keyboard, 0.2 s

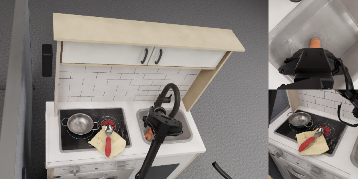R 324 909 613, 16 97 16, 87 -6 -49, 45. Camera 891, 20 73 66, 97 -26 0

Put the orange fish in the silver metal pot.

> d2 f19 w3
